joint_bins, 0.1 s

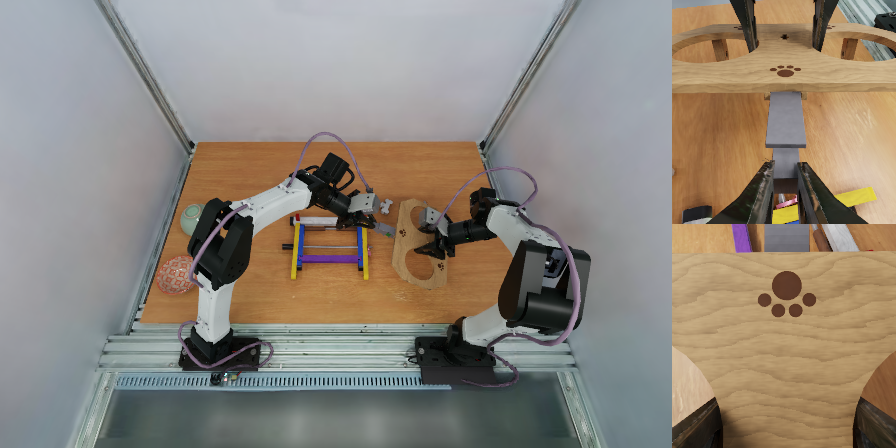R joints -11 89 55 -55 -48 -87, 274 -230 116, 14 73 -67, 97 -23 -4, 61. L joints -37 119 93 -34 50 51, 308 -94 155, -21 -81 -55, -97 24 2, 14. Camera -107 4 858, 51 0 -86, 0 -100 0

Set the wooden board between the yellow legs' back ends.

128 128 128 128 128 128 56 126 130 129 130 127 126 0
